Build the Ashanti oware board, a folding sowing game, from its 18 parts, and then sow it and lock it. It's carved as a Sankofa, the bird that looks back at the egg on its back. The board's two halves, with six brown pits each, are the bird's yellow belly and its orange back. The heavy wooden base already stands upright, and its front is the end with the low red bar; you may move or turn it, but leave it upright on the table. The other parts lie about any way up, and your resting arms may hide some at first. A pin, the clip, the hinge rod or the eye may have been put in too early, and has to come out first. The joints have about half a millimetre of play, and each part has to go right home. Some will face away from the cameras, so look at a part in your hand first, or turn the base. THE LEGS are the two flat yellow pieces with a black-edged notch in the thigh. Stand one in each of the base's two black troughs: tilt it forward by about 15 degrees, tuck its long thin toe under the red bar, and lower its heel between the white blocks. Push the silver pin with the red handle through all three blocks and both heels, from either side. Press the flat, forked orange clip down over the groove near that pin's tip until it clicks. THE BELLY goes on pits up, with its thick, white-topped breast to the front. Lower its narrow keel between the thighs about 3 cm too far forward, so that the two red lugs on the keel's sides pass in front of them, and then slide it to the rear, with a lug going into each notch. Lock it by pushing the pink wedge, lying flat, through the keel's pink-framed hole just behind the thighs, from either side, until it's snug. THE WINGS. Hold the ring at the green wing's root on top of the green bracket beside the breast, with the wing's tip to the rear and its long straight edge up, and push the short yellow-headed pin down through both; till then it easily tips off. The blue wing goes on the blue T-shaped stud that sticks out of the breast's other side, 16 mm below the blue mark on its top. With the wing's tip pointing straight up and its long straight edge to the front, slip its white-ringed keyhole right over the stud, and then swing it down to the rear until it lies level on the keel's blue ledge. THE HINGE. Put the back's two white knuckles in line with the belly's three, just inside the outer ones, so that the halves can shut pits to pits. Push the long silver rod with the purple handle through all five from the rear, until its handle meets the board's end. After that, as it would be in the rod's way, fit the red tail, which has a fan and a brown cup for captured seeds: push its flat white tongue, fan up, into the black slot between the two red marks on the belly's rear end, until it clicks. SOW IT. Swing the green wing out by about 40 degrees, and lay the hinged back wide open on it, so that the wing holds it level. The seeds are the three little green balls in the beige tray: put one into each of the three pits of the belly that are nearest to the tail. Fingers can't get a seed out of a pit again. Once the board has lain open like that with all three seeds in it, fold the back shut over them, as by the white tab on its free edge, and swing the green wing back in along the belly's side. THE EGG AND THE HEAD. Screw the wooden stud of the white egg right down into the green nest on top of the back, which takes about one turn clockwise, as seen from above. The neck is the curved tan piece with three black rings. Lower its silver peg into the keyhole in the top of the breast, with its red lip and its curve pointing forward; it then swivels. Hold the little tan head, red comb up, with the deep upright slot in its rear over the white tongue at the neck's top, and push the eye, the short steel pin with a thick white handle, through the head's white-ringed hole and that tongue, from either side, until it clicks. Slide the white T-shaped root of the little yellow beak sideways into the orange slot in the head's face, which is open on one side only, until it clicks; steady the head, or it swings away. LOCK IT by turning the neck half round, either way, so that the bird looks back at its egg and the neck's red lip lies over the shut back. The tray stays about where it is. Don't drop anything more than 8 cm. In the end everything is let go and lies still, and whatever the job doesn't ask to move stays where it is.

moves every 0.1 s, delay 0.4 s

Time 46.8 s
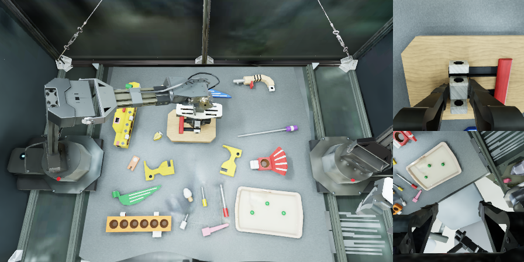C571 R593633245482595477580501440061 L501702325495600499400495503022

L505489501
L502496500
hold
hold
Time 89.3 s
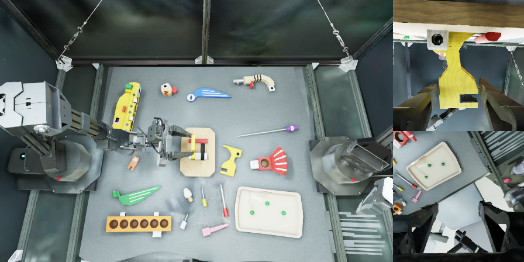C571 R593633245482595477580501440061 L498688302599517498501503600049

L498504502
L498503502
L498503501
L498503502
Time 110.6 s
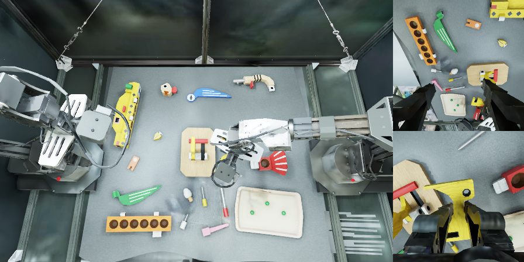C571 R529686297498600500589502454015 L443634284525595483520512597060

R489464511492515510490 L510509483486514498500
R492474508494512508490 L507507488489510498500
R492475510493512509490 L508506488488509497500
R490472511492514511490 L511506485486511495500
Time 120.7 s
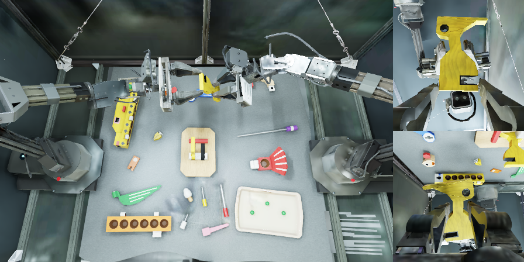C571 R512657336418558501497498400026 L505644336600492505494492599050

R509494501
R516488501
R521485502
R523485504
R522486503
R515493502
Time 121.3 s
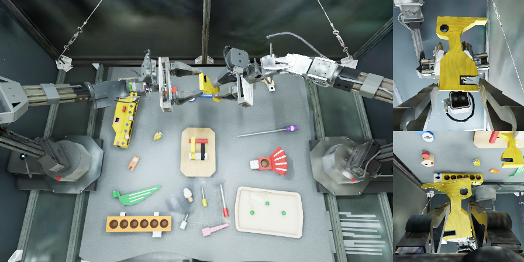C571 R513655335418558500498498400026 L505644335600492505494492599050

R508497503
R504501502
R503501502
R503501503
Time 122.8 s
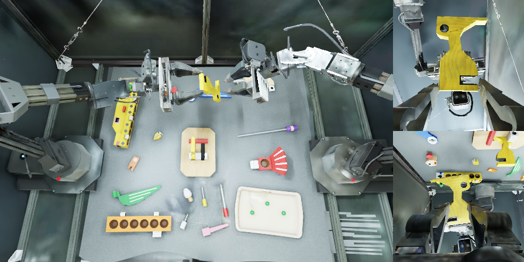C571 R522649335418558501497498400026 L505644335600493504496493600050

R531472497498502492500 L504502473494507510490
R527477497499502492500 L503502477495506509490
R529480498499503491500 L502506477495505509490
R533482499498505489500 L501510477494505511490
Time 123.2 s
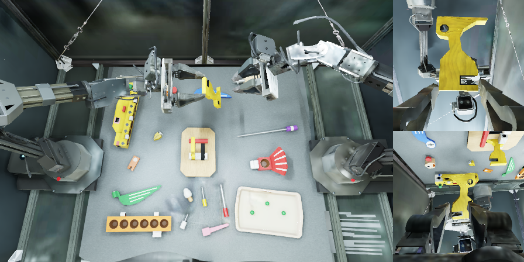C571 R528644334421562499496493400026 L507643330600501498502501600050

R533484500498506489500 L501510477495504511490
R535486502498508489500 L500513477495503512490
R536487501498510489500 L499518476495502514490
R529489501499509491500 L499514480496502511490
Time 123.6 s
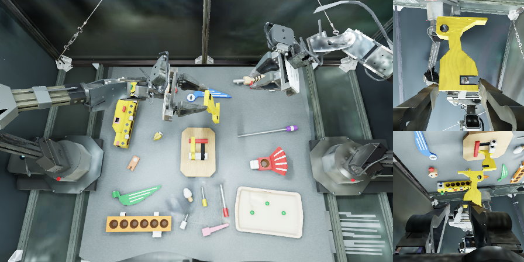C571 R540638332429571499490489401026 L508648321598514490508512599050

R530491502499510490500 L498517481497501511490
R534491502499512489500 L498521482496500512490
R526492503499509492500 L498517486498500509490
R528492504500511492500 L497522486499500508490
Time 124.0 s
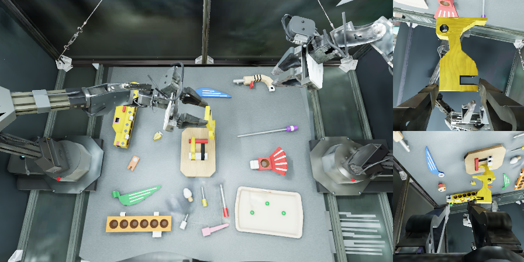C571 R553634332439579504477488403026 L509655313594529485509522597050

R533493503499514490500 L496530487498498509490
R524494502500510493500 L496526491498498508490
R525494503500511493500 L495526492498499507490
R531494503500514491500 L494527496499499505490
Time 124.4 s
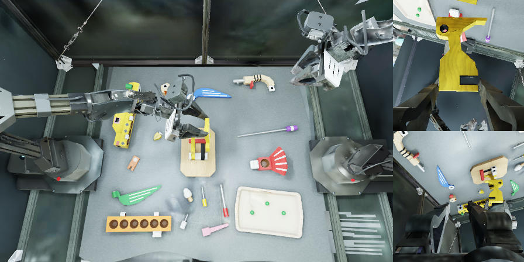C571 R563632331450586510463488408026 L508660307591539484506527596050

R536494501499518490500 L494526499499499504490
R538495501500518490500 L495523499500499503490
R524496502500511494500 L496515499
R521498502500511495500 L496513499
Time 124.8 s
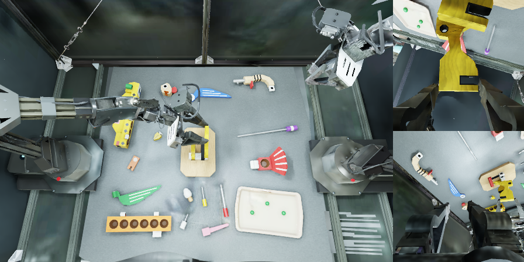C571 R574630331461591516447492415026 L508668305588545484502530595050

R521500502500512494500 L496513499
R517500502500509495500 L496511499
R515503501500507495500 L496508499
R513506502500507496500 L496506499
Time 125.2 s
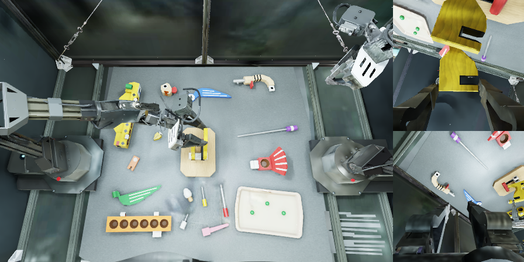C571 R585629330471593521432496427026 L508673305588546485500530595050

R513507502499507496500 L496506499
R509507502499505496500 L496506498
R506508502499504496500 L496505499
R504510502499503497500 L497504499
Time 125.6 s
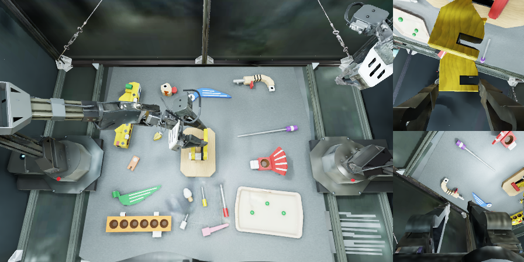C571 R591628329477594525424499435026 L508674305588546485500530595050

R503511502499502497500 L498502499
R503510502
R503511502499501498500
R501509503
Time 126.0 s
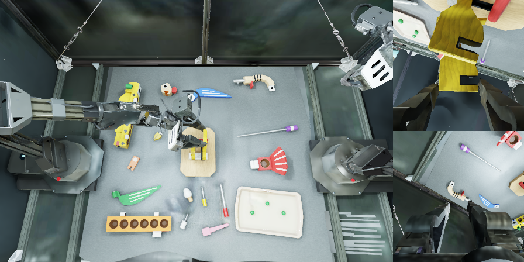C571 R594629329481595526420501440026 L507675305587547485500530595050

R501507504
R499505504
R499504504
R499504504
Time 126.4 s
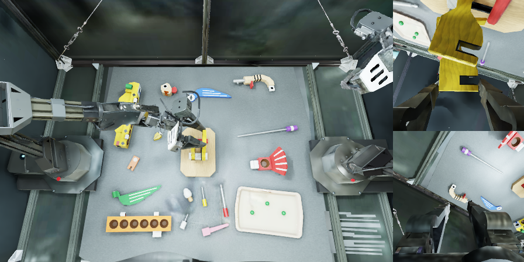C571 R595632328482595527419501441026 L507676305587547485500530595050

R499503504
R499504503
R499502502
hold
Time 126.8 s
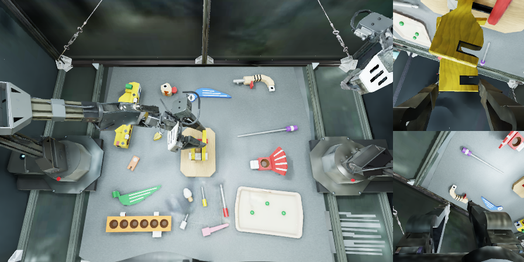C571 R595632328482595527419501441026 L507676304587547485500530595050

hold
hold
hold
L499500500
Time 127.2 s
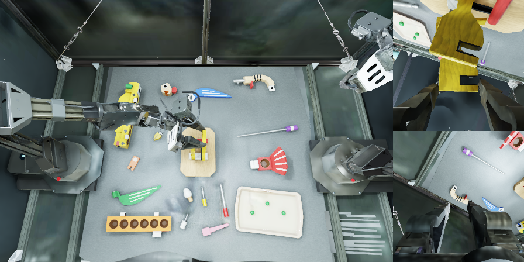C571 R595633329483595526419502441026 L507676304587547485500530595050

L499501500
L499502500
L499501500
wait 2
L499502500
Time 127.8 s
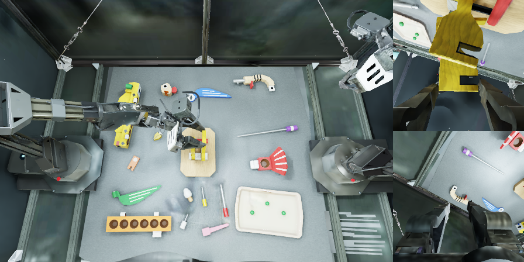C571 R595633329483595526419502441026 L507676304587547485500530595050

L498505500
L498505501
L499508500
L501508500
L502509500
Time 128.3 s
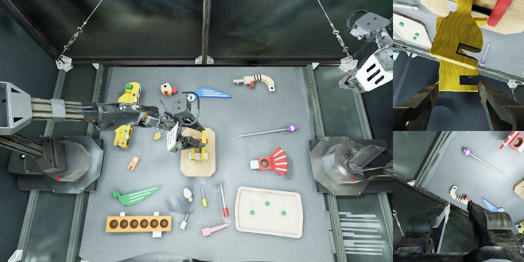C571 R595633329483595526419502441026 L506676304587547485500530596050

L501509501
L500511501
L499510500
L499509500
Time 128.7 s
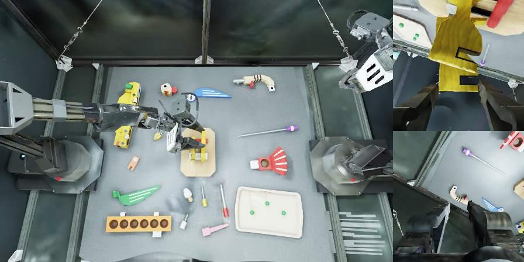C571 R595633329483595526419502441026 L506678304587546485501530596050

L499506500
L499506500
L499505501
L499505500
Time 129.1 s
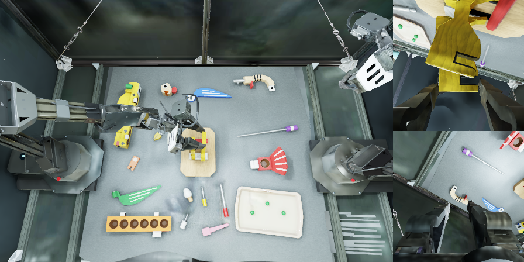C571 R595633329483595526419502441026 L507679304588546485501530595050

L499504500
L499505500
L499502500
hold
hold
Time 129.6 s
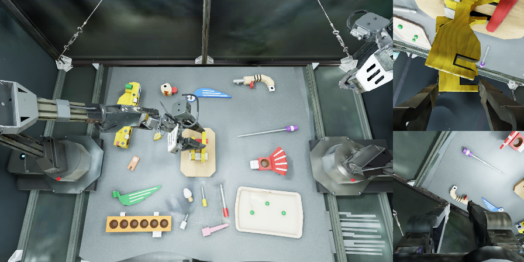C571 R595633329483595526419502441026 L507679304587546485500530595050

hold
L500505501
L500509501
L500507502501500500490
L501502504502500499490
L500502505503499500490
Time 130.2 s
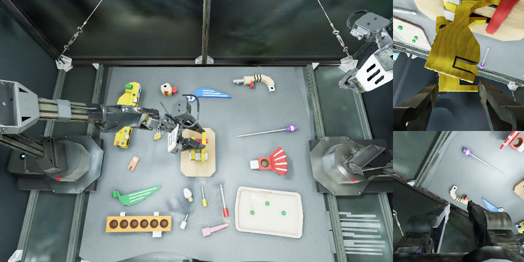C571 R595633329483595526419502441026 L506680304587547485501530595050

L500502506503499500490
L500502508504499500490
L500502510505499500490
L499502511505499501490
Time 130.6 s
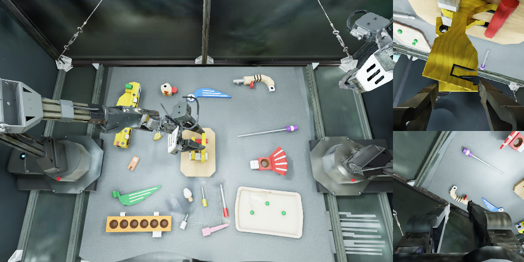C571 R595633329483595526419502441026 L507682304587546485502528596050

L499501513505499501490
L499500514505499501490
L500499516506498500490
L500500517506498500490
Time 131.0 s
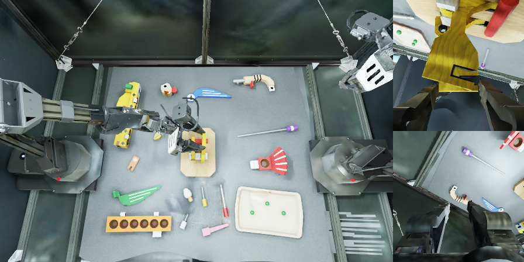C571 R595633329483595526419502441026 L507682304588546485502527596050

L500501517506498500490
L499503517506497500490
L499503516506497500490
L499501515505497501490
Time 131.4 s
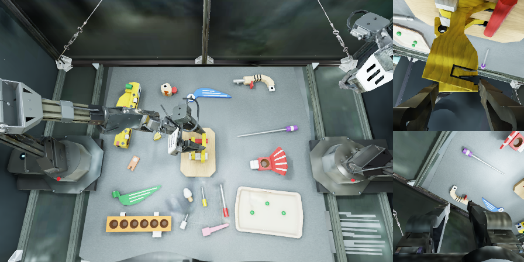C571 R595633329483595526419502441026 L507682304587546485503525597050

L499500512503497501490
L499500510503497501490
L499499508503497501490
L499500507503498501490
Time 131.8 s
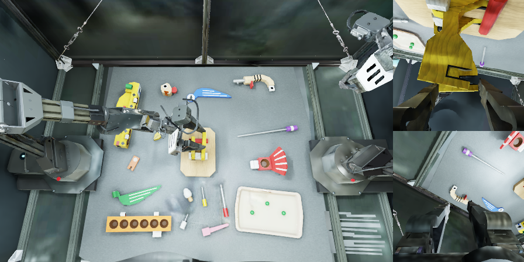C571 R595633329483595526419502441026 L507682305588546488504520598050

L500500506503498500490
L500501507503498500490
L499502505
L499501505502498500490
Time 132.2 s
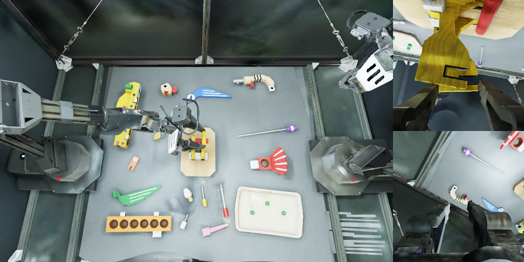C571 R595633329483595526419502441026 L507682305587547489503517598050

L499501505503498500490
L499500504503498500490
L499499503503498501490
L499500504502498501490
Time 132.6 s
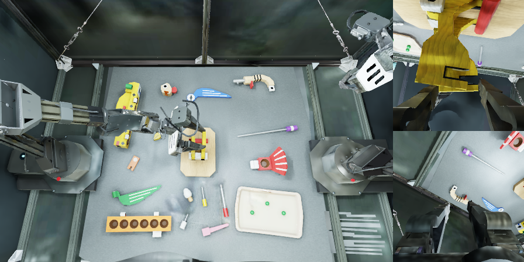C571 R595633329483595526419502441026 L507682305588547491503514599050

L499500504502498500490
L499501504
L499501503502498500490
L499502503503498500490
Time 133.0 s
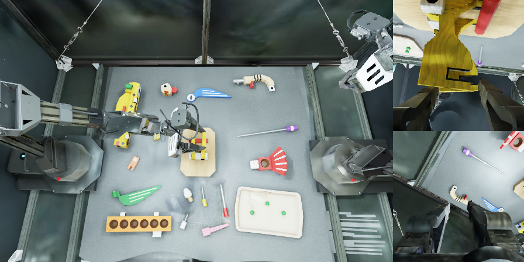C571 R595633329483595526419502441026 L507682304588548492503512599050

L499503502502498501490
L499502502502498501490
L499502503
L499503502502498501490
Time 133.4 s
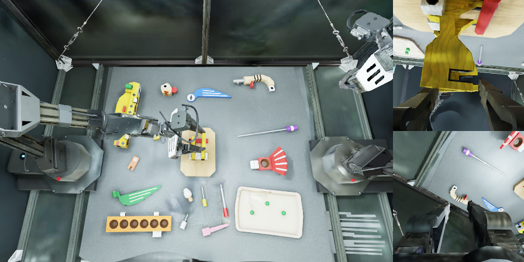C571 R595633329483595526419502441026 L507683304588547494503509600050

L499502502
L499504501501498501490
L499503501501498500490
L499503501501498501490
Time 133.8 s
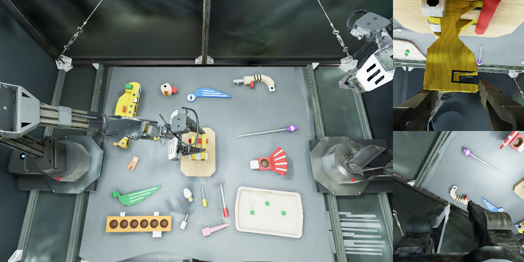C571 R595633329483595526419502441026 L507683303588547495502506600050

L499503500501499501490
L499503500502499501490
L499504499
L499503500
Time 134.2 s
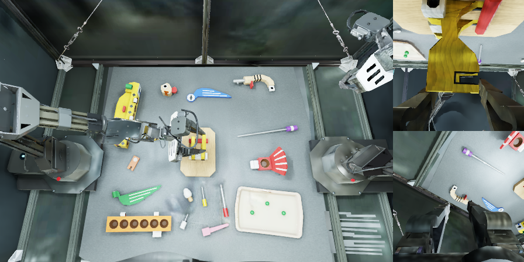C571 R595633329483595526419502441026 L507683302588547497502503600050

L499503501
L499503501
L499503501
L499503501
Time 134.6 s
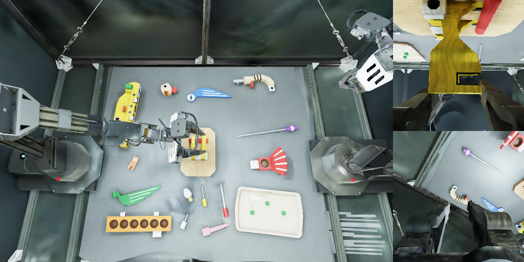C571 R595633329483595526419502441026 L507683302588547498502501600050

L499503501
L500502501
L499502501
L500502501
L500502501
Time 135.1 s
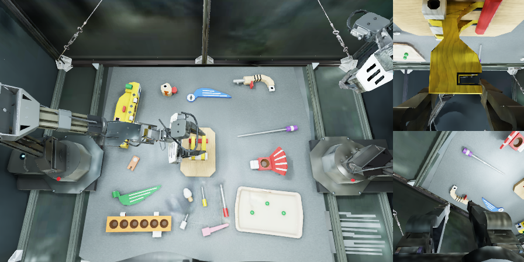C571 R595633329483595526419502441026 L507683302588547498502501600050

L499503501
L500502501
L499503501
L499503501
L499502500
L500500501500499500490
L500499500500500500514
L500500501499500500511
L500500501499500500510
L502497501
L503495501
L502495501
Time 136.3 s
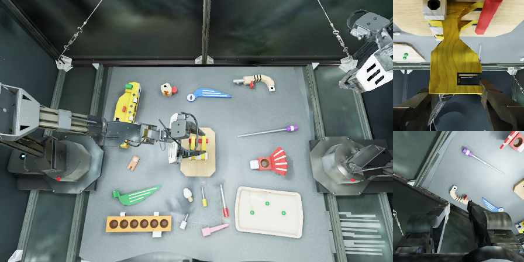C571 R595633329483595526419502441026 L506684302587549498502501600058

L502496501
L500494499501500499500
L499490498
L493487498
